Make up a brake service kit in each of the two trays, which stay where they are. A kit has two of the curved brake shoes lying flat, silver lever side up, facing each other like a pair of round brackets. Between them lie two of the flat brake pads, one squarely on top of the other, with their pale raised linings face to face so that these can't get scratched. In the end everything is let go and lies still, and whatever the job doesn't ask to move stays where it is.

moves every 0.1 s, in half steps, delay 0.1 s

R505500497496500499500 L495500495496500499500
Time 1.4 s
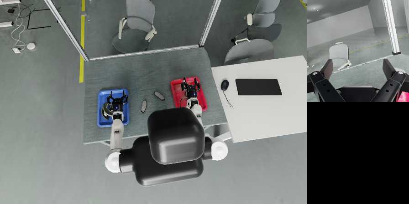C568 R564764405494490599595529508088e572755287 L429767381494494600400498494089e439757264

R507502491490498497500 L491502491492500499500
R519504478481496493500 L479502479482498498500
R526506469475496491500 L470502468474498498500
R533508462471496490500e556500461 L461500460470498498500
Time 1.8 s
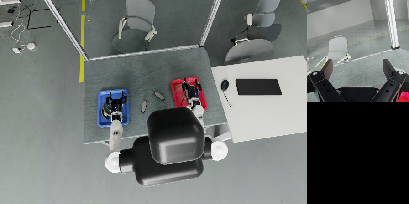C568 R566764402492500600596527508088e575755284 L427768379494505600400499494089e437757261

R536510460467494489500e561496466 L458502456468498498500
R536508460466492485490 L458502456468498498490
R535506462466494485490 L458502456466498497490
R535504462467494487485 L457500458466498497485
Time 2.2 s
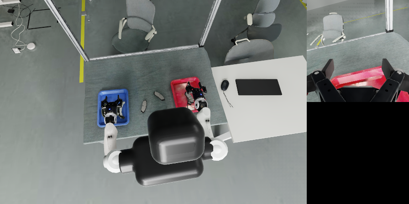C568 R572766394488526596598520506083e586755278 L420769370493529595400500493083e431755255

R535502462467494487490 L455498458468498498490
R535504462467496487486 L455498458468496498486
R535502462467494487491 L457500458466496499491
R533502462467494487494 L459498458466498497494
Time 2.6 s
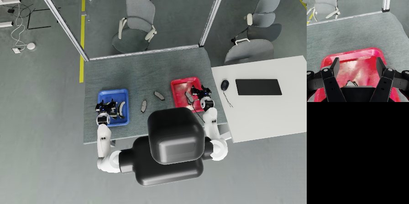C568 R578768386487551585599514506066e595752276 L411771361493553584400501491066e424752253

R535500464467494487500 L457496460468498498500
R533500464467494487500 L455494462468498500500
R537498467467494487500 L457496462468498498500
R532498470471494488500 L459494464470498498500
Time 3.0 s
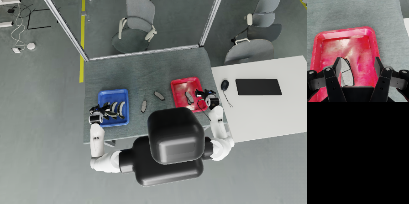C568 R584770378489572569599507509062e603747278 L404771351494573568401501489063e416748254

R528496476475496489500 L464496469474498498500
R521498481481496493500 L471496476480498499500
R516498484485496494500 L476498481484498500500
R516500486487496494500 L480498485486498500500e469476502
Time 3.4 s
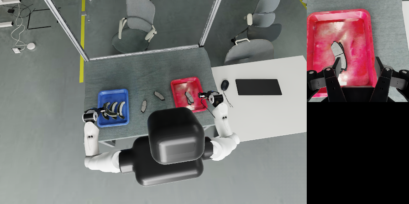C568 R589770373491583556599503511062e608743281 L398771345494583555401501488063e410744255

R512500489488498496500 L482498487488498498500e468474500
R510500489490498497500e525478509 L484498488490500501500
R507500491490498497500e529474510 L487500488492500501500
R511498495495498495500 L493500493
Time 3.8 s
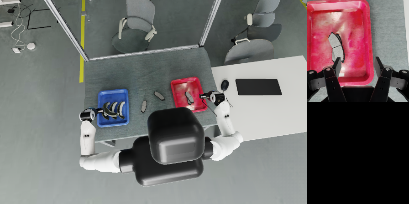C568 R591771369493588547599502512062e612740282 L395771342494588547401500487063e405739255

R507498495494498497500 L491500493494500499500e476478499
R507502491492498497500 L489502490490500499500e470470498
R507500495494498497500e521478507 L485498492492500501500
Re517482506 L494498497
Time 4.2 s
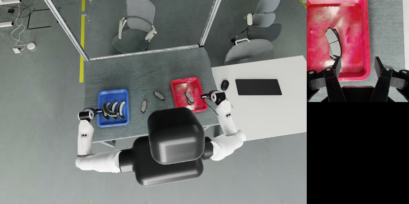C568 R593771368494590543599500514062e615737283 L393771340495590542401500488063e402736255

R506496501
hold
hold
L501508506498496500500
L504516513494492499500
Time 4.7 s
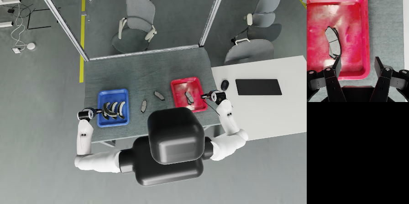C568 R593771368494591542599500514062e617736284 L393771340495591542401500488063e401735255

L512532528488484496500
L517544541483476494500e511500566
L521550549483474492492e513498579
L516540547484478496492
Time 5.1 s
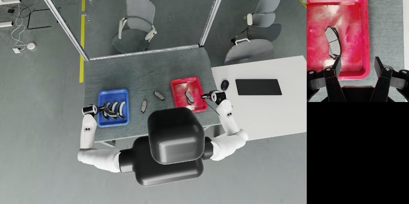C568 R593771368494591542599500514062e617736284 L395780345493595530404501473062e404737265

L517530539488484496494
L514526530493488495500
L509526521492490497500
L510524517494492497500e504490531
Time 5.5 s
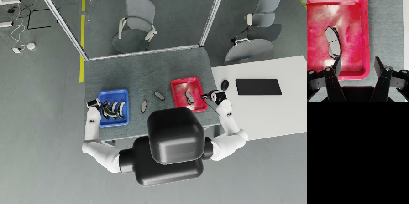C568 R593771368494591542599500514062e617736284 L397787351492598521408501462055e407737276

L508518517496494497500e501488524
L498512512496494501500
L503508510
L505510507498498500500
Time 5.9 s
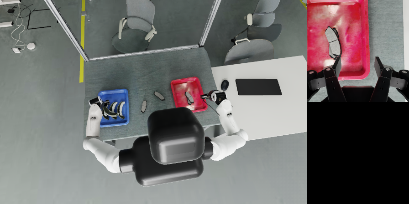C568 R593771368494591542599500514062e617736284 L398791354492598517409500458055e409736281

L501514504
L501514506500498500500
L501514504e497492508
L502508502e493492505
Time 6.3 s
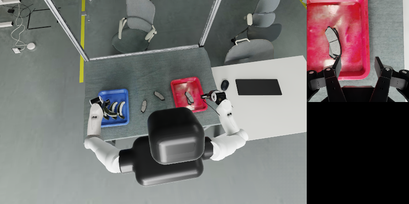C568 R593771368494591542599500514062e617736284 L399793355493598516410501457055e410736283

L496500499
hold
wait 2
R494500499502500502500 L500516502498498500500
R486500498503498505500 L500532502
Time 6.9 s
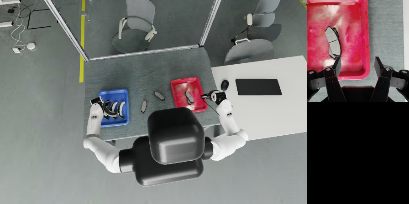C568 R593770368494590542599500514062e617736283 L399794355492598516410500456055e409735283

R473500494509492509500 L504526501
R459498492513488512500e505502476 L504514499
R449500487514486516500e502506470 L502510500
R446498484516484516500 L500510498
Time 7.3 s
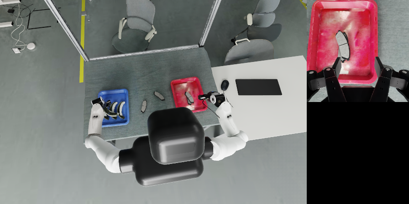C568 R586769367485586549598505521062e617737280 L399798355492598515410500456055e411736284

R442500482518484519500 L502512500
R438500481518484519500 L502516500
R440500482516484518500 L502522500
R440498484518484519500 L502524500
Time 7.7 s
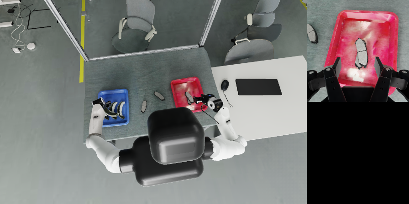C568 R576768365471577556594512532062e616739274 L399801355492599515410500455055e412736284

R440498484518484519500 L502514500500500498460
R440498484516484518500 L504504501500500498460
R440498484515484520500 L502500500500500500460
R438498483517482521500 L500500500500500500468
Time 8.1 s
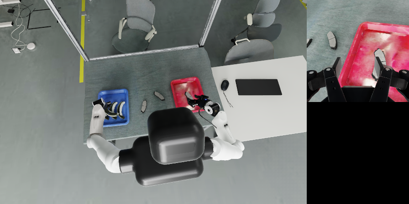C568 R562766362453563562586519547062e612742268 L399803355493599515410500456034e413737285

R440500482518484519500 L500500500500500500468
R442500484518484519500 L500502500500500500468
R440500484516484518500
R442498484516484518500
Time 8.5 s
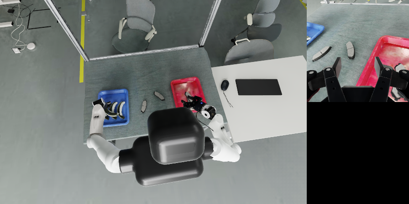C568 R550765359437547562577522561062e609745265 L399803355493599515410500456034e413737285

R439496486518484519500 L500486500
R439498486518484519500 L500472500
R441496486516484518500 L504448501500500498490
R443496488516484518500 L510432501499500496490
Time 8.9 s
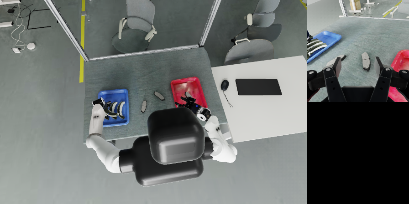C568 R539764357426532560567522571062e605748264 L400801355493599515410500456033e412737285

R463496493511490512500 L506448503
R461496493511490512500 L526462504498498486490
R449494489516486516500e495502522 L550466501493496475490
R441494488518484519500e496502532 L564468505492496471490e494482517
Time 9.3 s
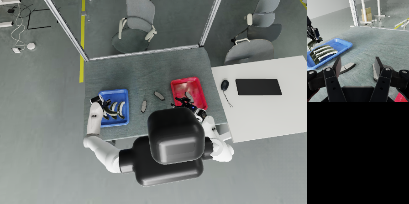C568 R528763354417516554556521580062e601750266 L404791354501599511411506455033e409734284

R447494489518484515500 L572478504490496466490e495482520
R465496493511490510500 L540484503495496481490
R461496493510490514500 L542488502493496481490
R451494489514486516500e494498542 L565486499490496470490
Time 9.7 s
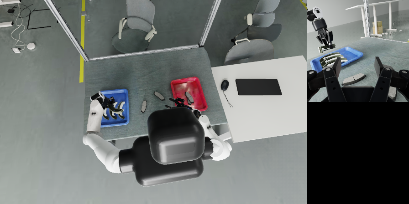C568 R519762352412502547546516587062e599751271 L416787354520598505415520451033e409732287

R460494495511490512500e508490544 L550488505493496477490e498488514
R468496498513490508500 L550488503493496477490e494484513
R457494492516486512500 L555484499489496474490
R461494493511488512500 L544488500493498481490
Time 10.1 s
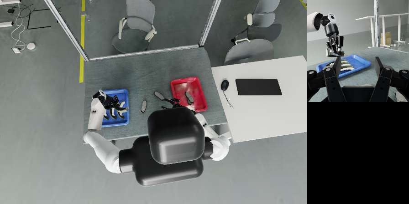C568 R512762350409491540539512591062e598750277 L427785354536593501421531448033e410731289

R460492495510490514500e488494545 L550488503493498477490
R451492489514486516500e482492554 L563484500490496468490e506496513
R464494495513488508500 L550488503493496477490e499490510
R468492498511492508500 L542488502493496481490
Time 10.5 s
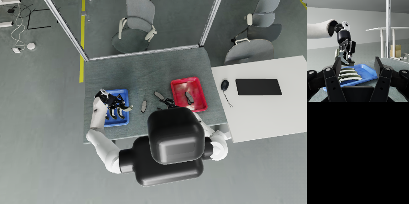C568 R502760348407478529528506596062e593750286 L440783353554584495429542443033e412732292

R465494493511490512500 L559484500490496472490
R471496494507492509500e483494534 L550488501493498477490
R480496497503496506500e496490532 L552488501493496477490e507498509
R488498498506496503500 L563484499490494470490e509500509
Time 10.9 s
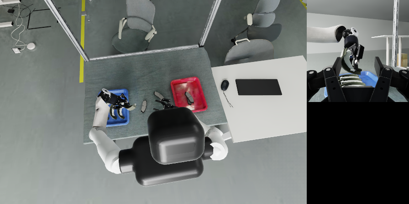C568 R497760346407471522523502597062e588750291 L450780353567574492438550439033e415732294

R492498501 L543490498493498481490
R496498501 L548490501493498479490
L565484499488496468490
Re506492513 L551488499491498477490e511502510
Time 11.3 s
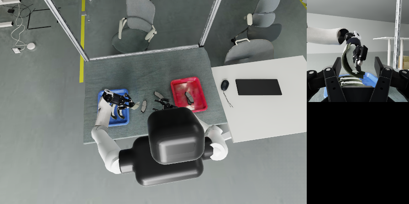C568 R496759346407470521522500598062e588749293 L460778353579560490449555434033e417733296

Re508490517 L551490499491498477490e509500507
L557484500490496472490
L548488501493496479490
L551488499493496477490
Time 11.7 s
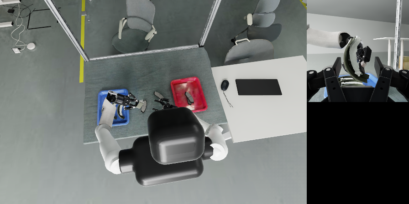C568 R495759346407469520521500598062e589748295 L470776353588546488460559429033e421734297

L553486499491496475490
L553488497491498477490e521506509
L542488500493498479490e515500508
Re506492513 L530492500496498485490
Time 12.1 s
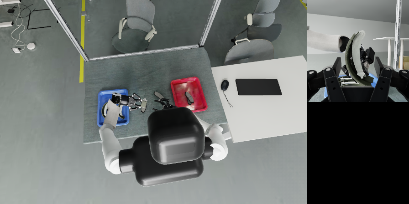C568 R495759346407469520522500598062e589748295 L481773352595529489473560425033e427737298

Re506490515 L528492500496498487490
L524494499496498487490
L520492501497500490490
L516492500497500492490
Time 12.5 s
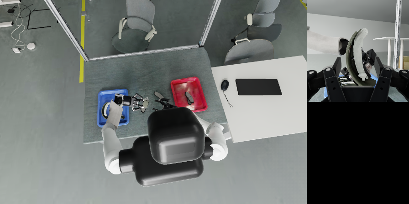C568 R495759346407469520522500598062e590747297 L486772352597521489478560423033e430738299

L516492502497498492490
L516492502497498492490e501494506
L516494500497500492490e501494508
L506496501
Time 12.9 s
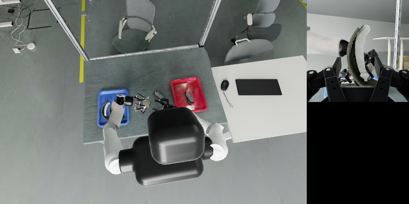C568 R495760346407469521522500598062e590747297 L489771352598515489483559421033e431738299

L504494503
L504496503
L502496502
L502496500
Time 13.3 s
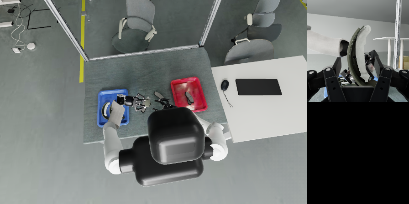C568 R495759346407469521522500598062e590747297 L490771352598515489483559421033e431738300

L500496500
hold
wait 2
R492498501500500502500
R486496502499500504500
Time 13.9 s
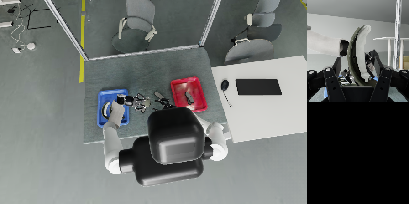C568 R495759346407469521522500598062e589747297 L490771352598514489483559421033e431738300

R473492502501498506500
R469490504
R471492502
R477494503500500502500
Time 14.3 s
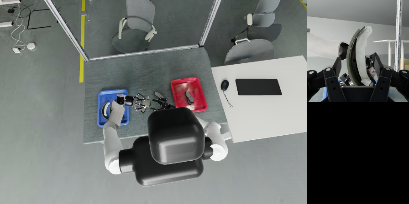C568 R491758347408466520521500598062e586747298 L490771352598514489483559421033e431738300

R481496503
R482494502
R484494502
R486494502
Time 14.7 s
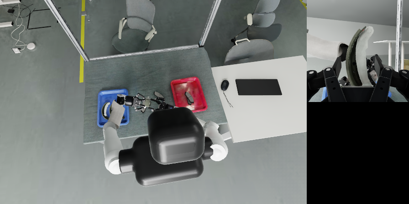C568 R488757348408466520521500598062e583748299 L490771352598514489483559421033e431738300

R488494502
R488496502
R492498503500500502460
R496500501500500502460
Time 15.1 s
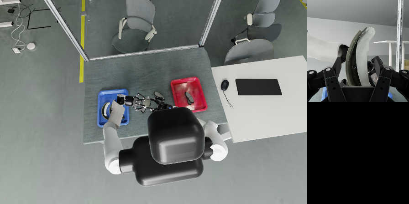C568 R486756348408466520521500598056e582748300 L490771352598514489483559421033e431738300

R496500499500500500460
R498500502500500500460e503496508
R498500502500500500460e503496508
R500500502500500498460
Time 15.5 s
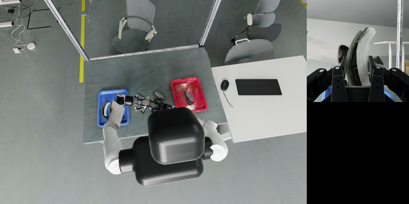C568 R485756348409465520521501598041e581748300 L490771352598514489483559421033e431738300

hold
hold
hold
hold
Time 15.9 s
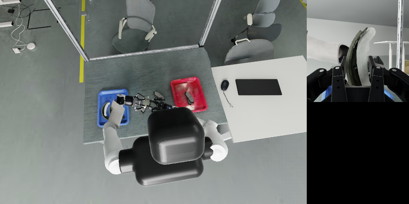C568 R485756348408465520521500598041e582747301 L490771352598514489483559421033e431738300

L502500498500500498527
L502500498500500498527
L502502500500500500523
L500502502500498502506
hold
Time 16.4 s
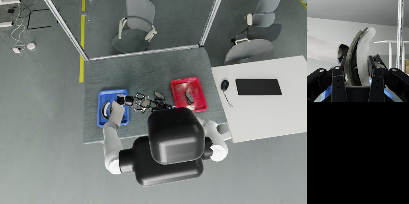C568 R485756348408466520521500598041e582747301 L490771352598513489483559421058e432738300

hold
hold
R512504498 L486500502
R523508495 L473498502
